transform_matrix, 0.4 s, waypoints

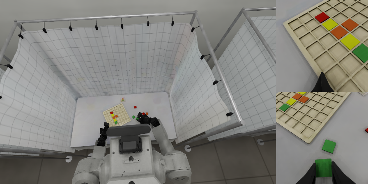R 396 -53 48, 37 69 -63, 85 -52 -8, 23. L 358 239 19, 78 -13 -62, -24 -96 -11, 0. Camera 37 -30 1355, 44 -3 -90, -7 -100 0
right matrix: 0.379 0.850 0.367 0.396 0.504 -0.522 0.689 -0.053 0.776 -0.076 -0.626 0.048; gripper: 0.023
left matrix: 0.581 -0.245 0.776 0.358 -0.236 -0.963 -0.127 0.239 0.779 -0.110 -0.618 0.019; gripper: 0.000

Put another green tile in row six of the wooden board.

right matrix: 0.084 0.995 0.060 0.411 0.670 -0.101 0.735 0.037 0.737 -0.022 -0.675 0.054; gripper: 0.016
left matrix: 0.580 -0.245 0.777 0.358 -0.236 -0.963 -0.127 0.239 0.779 -0.109 -0.617 0.019
